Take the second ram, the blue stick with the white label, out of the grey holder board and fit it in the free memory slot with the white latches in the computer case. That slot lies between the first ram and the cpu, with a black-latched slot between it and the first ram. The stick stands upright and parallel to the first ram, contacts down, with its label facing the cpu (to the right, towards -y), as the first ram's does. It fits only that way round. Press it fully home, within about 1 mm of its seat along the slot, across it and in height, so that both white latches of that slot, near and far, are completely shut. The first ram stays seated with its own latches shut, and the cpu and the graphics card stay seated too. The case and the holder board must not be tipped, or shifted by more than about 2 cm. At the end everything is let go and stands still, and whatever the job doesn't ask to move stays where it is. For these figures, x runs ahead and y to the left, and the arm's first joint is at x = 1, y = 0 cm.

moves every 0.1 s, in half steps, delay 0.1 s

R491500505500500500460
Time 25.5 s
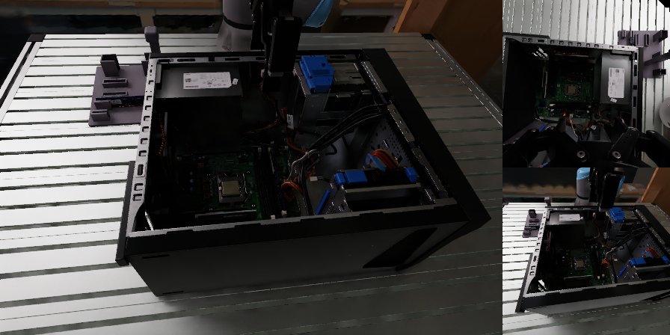C552 R510568347496600503485496599088

R483500511500500500460
R454500527500500500460
R430500543
R394500563499500499460
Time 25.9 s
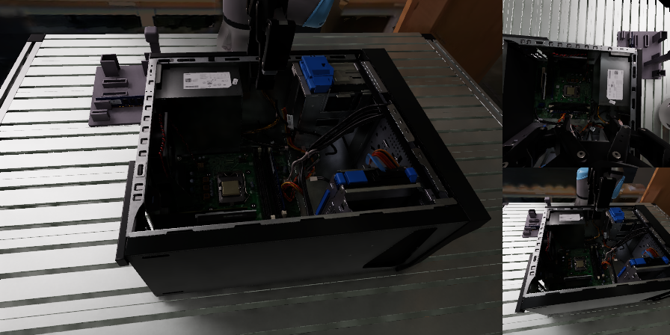C552 R507568348496600503484497599066

R365500581497500497460
R342500595497500497469
R329500604497500497469
R322500608497500497482
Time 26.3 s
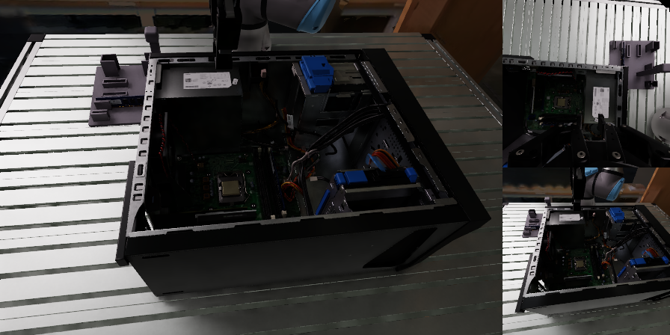C552 R490567358497600502484497599020

R319502611
R318510612499500496500
R318518612
R325546608499500496500
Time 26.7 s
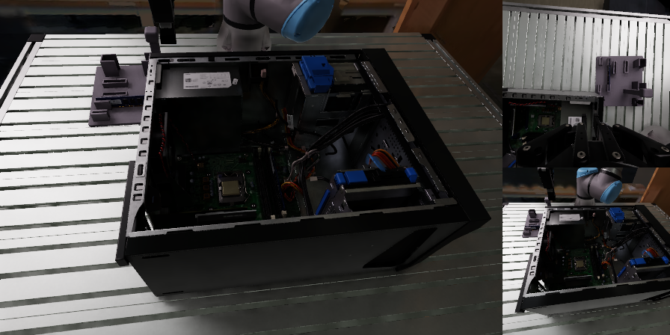C552 R470568369498600501484498599017

R333574603496500496500
R360612587
R384644572
R419652551
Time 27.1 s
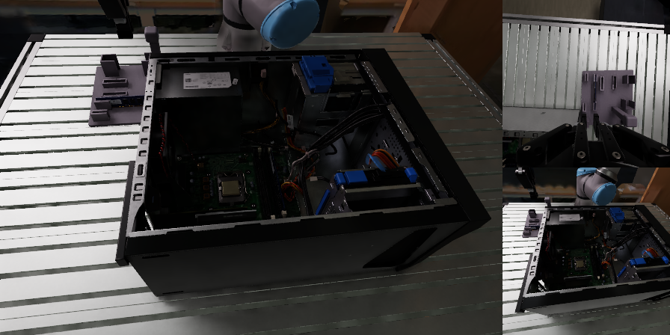C552 R450576381499600500484500599017

R448650535
R471622522
R485596511
R494562505
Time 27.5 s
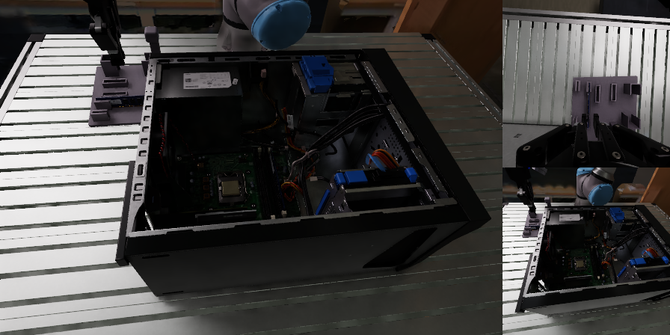C552 R442593386500600500484500599017

R497538503
R499520501
R500510500
R500506500
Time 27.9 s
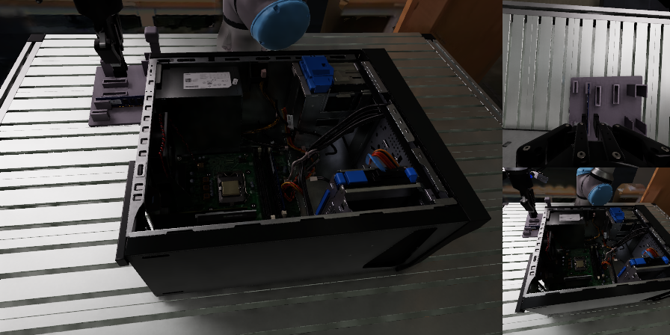C552 R442599387500600500484500599017

hold
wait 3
R500506500
R500510500
R500526500
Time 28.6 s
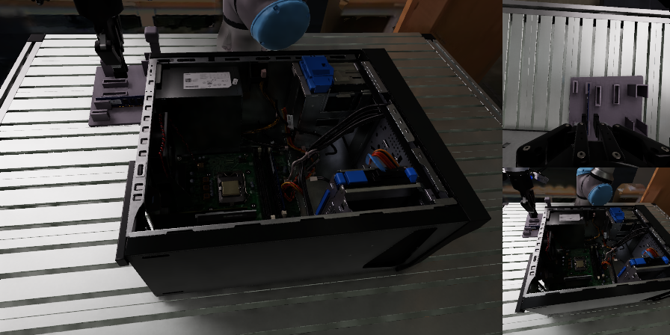C552 R442599386500600500484500599017

R499542499
R499562499
R499578499
R499582499
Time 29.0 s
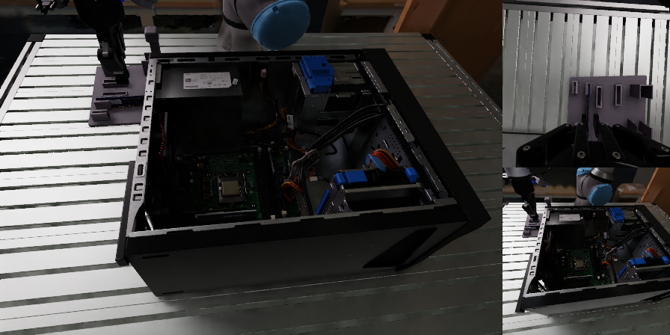C552 R441604386500600500484500599017

R501580499
R501564499
R501550499
R501532499
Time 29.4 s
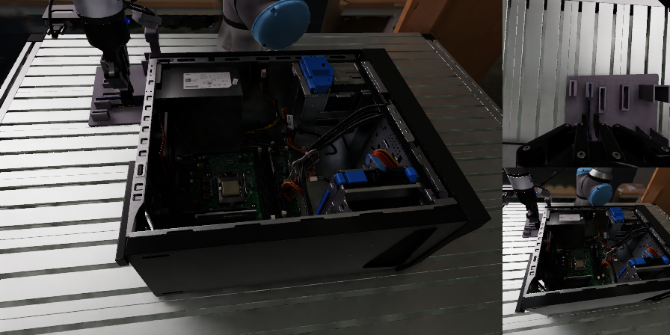C552 R441614386500600500484500599017

R500518500
R500510500
R500504500
hold
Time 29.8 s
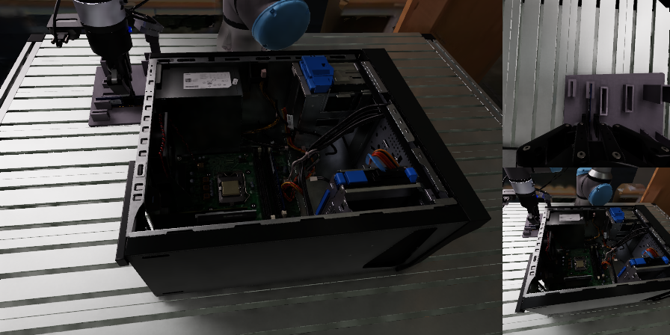C552 R441616386500600500484500599017

hold
hold
R500500500500500500484
R500500500500500500484
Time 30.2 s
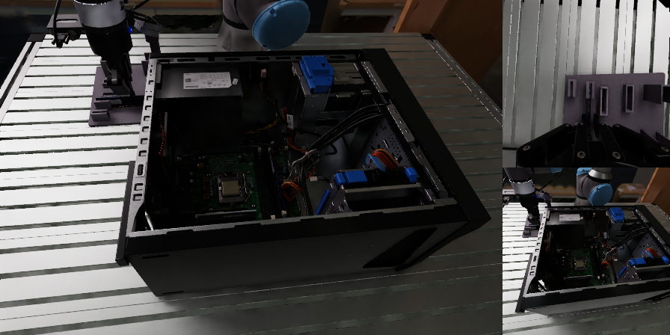C552 R441616386500600500484500599017

R500500500500500500484
hold
hold
hold
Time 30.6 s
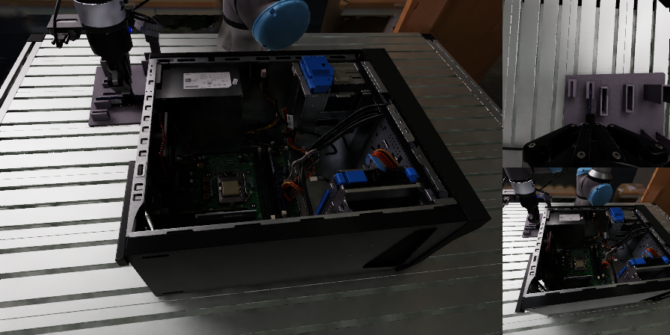C552 R441616386500600500484500599002

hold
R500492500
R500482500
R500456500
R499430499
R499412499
